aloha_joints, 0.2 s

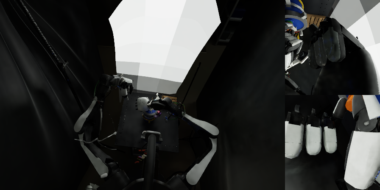R joints 5 -85 71 22 -40 -135, 468 37 172, -2 -14 -99, -5 -99 14, 14, tips 39 92 66, 41 52 71, 22 74 4, 36 74 -10, 49 73 -28. L joints -32 -66 90 5 68 57, 490 177 264, -43 -48 -77, 90 -17 -39, 65, tips 22 -116 86, 21 -25 88, 23 -73 23, 40 -70 13, 57 -68 2. Camera -108 38 1168, 56 4 -83, 11 -99 3
[-0.551, -1.159, 1.568, 0.093, 1.181, 0.988, 0.69, 0.022, -0.116, 0.086, 0.021, -0.025, 0.088, 0.023, -0.073, 0.023, 0.040, -0.070, 0.013, 0.057, -0.068, 0.002, 0.085, -1.489, 1.240, 0.381, -0.704, -2.355, 0.15, 0.039, 0.092, 0.066, 0.041, 0.052, 0.071, 0.022, 0.074, 0.004, 0.036, 0.074, -0.010, 0.049, 0.073, -0.028]

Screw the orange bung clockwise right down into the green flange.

[-0.551, -1.159, 1.568, 0.093, 1.181, 0.988, 0.74, 0.022, -0.115, 0.086, 0.021, -0.026, 0.088, 0.023, -0.073, 0.023, 0.040, -0.070, 0.012, 0.057, -0.068, 0.002, 0.079, -1.502, 1.171, 0.097, -0.629, -2.021, 0.00, 0.039, 0.092, 0.066, 0.041, 0.052, 0.071, 0.022, 0.074, 0.004, 0.036, 0.074, -0.010, 0.049, 0.073, -0.028]
